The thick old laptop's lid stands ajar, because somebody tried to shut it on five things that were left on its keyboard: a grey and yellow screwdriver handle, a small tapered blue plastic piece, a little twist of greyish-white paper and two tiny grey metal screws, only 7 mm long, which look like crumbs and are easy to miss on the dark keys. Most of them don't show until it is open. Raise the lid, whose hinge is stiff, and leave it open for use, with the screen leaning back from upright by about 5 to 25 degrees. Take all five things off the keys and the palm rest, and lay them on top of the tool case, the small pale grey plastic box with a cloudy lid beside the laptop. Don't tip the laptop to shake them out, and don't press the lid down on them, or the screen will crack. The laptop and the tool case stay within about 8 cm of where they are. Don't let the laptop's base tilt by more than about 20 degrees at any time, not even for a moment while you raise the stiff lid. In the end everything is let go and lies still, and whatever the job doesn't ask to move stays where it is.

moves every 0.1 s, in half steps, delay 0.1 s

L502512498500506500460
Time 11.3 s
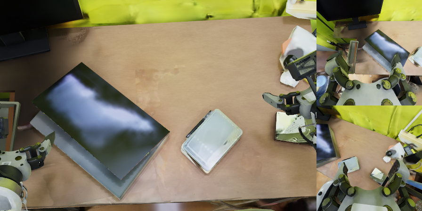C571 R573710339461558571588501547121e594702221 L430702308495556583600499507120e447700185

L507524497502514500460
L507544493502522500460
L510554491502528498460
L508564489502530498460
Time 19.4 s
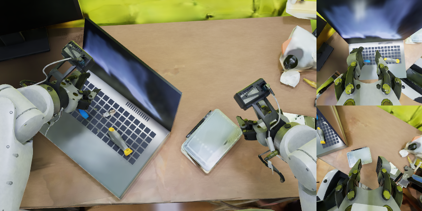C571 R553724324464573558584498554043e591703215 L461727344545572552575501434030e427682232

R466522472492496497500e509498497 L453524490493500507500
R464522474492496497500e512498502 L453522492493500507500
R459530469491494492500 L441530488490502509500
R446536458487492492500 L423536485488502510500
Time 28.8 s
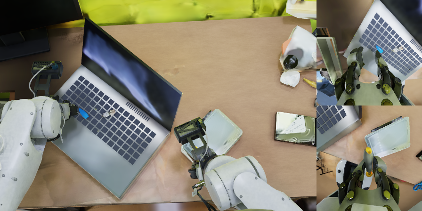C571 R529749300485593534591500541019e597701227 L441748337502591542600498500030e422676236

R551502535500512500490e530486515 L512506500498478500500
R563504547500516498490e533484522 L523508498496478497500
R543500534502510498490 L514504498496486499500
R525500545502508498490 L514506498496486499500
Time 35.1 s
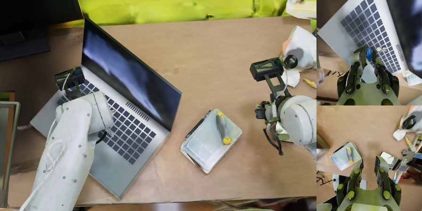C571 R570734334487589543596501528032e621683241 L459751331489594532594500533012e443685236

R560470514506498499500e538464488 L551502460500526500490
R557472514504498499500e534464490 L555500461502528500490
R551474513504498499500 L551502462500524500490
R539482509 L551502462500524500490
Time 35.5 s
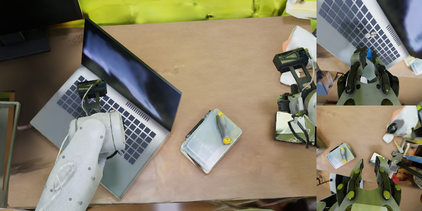C571 R579729336485587546595500530032e627677239 L469751325495594534599500517012e441689230

R528490505502498500500 L554500458500528500490
R522492504 L551502460500524500490
R514498500 L551500464502524500490
R504500499 L557500461502528500490e487500494
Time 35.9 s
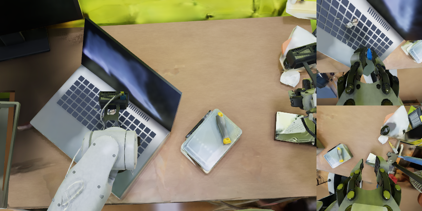C571 R586725338485586548595500530032e630675238 L481751316502594535600499497012e440691226

L551502464500524500490e486498498
L550500470500526502490
L558496469502528502490
L556498471502524500490
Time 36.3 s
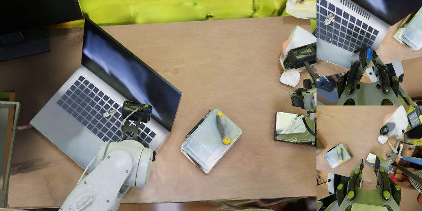C571 R586725338485586548595500530032e630674238 L491751309508594534597500478012e439692225

L559500473500526498490
L565500476500528500490
L560498480502524500490
L561498488502524500490e512490522
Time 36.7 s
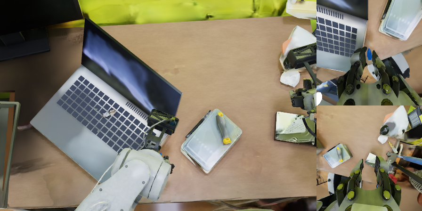C571 R586725338485586548595500530032e630674238 L504751303514594532591500460012e441692225

L566500493502528500490e519488530
L563498498502526500490
L561502508500522500490
L566502519500522500490
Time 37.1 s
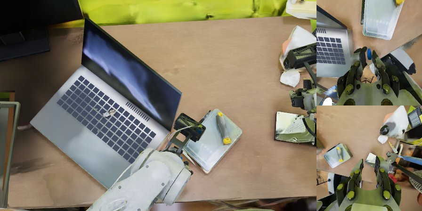C571 R586725338485586548595500531032e630674237 L515752301519593530584500445012e445690229

L571500524502522500490
L546500516502514500490
L536508514500512500490
L536516516500514500490
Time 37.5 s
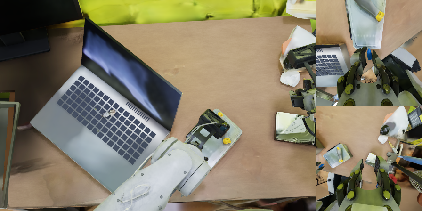C571 R586725338485587548595500531032e630674237 L528753304524593526574500433012e454687235

L540514517502514500490
L532510516502512500490
L524508512500508500490
L515504509
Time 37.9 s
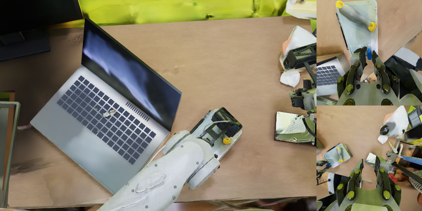C571 R586725338485587548595500531032e630674237 L534756307526593524567500426012e460685239

L507508505500504500490
L506512503
L504512503500502500490
L504510503502504500490e500492510
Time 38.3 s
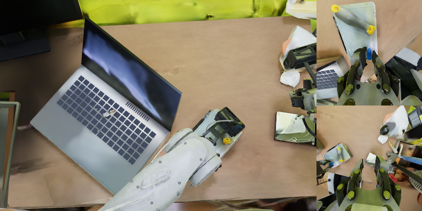C571 R586725338485587548595500531032e630674237 L536758308527593524566500425012e463683239

L504512503e500490510
L497512506502502502490
L497508504
L504500503
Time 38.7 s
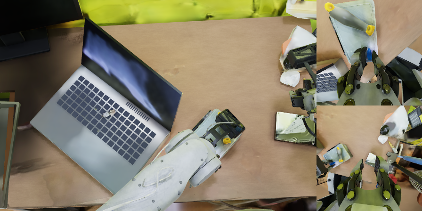C571 R586725338485587548595500531032e630674237 L536761308527593523564501423012e463682241

L504498503
L502498502
L502498502
L502498502
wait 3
L500500500500500500514
L500500500500500500509
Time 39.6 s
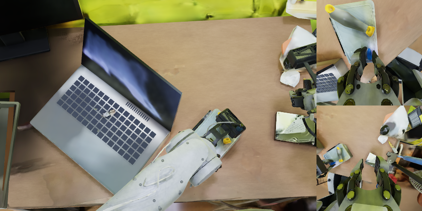C571 R586725338485587548595500531032e630674237 L536760308527593524564501423013e463682241

L500500500500500500506
hold
hold
hold
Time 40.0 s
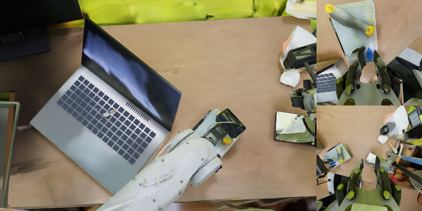C571 R586725338485587548595500531032e630674237 L536760308527593524564501423021e463682241

L494478497
L487458496
L462462487
L441476480
L433490475
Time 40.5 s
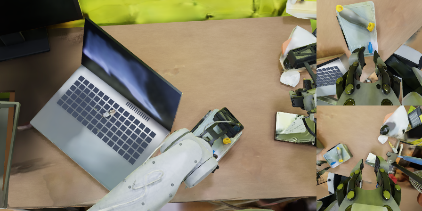C571 R586725338485587548595500531032e630674237 L532754306527593524564501423021e456683240

L433494477498496498500
L428496480
L422500481
L455500488
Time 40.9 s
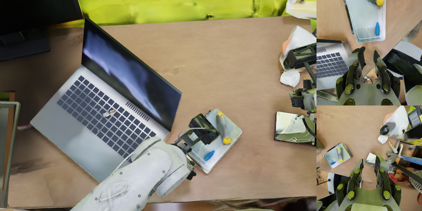C571 R586725338485587548595500531032e630674237 L518753302528593524565500424021e443686235

L455500503500498502500
L443498513
L421500521500496500500
L453498514
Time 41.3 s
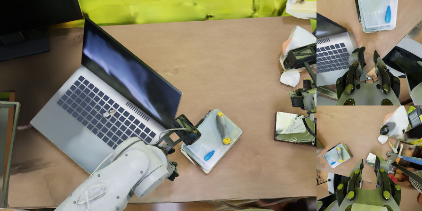C571 R586725338485587548595500531032e630674237 L507753302527593523565500424021e435685233

L458498521
L450498530500498500500
L428500543500494502500
L455500527
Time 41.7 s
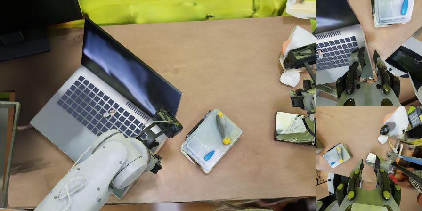C571 R586725338485587548595500531032e630674237 L497753307527593524566500425021e430684232

L460500532
L453500541
L436498552502496500500
L458498532
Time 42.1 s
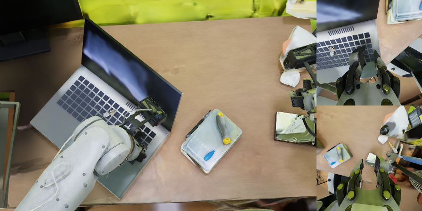C571 R586725338485587548595500531032e630674237 L488753314527593524566500425021e428681234

L462500532
L457500541500498500500
L440498555
L464498534
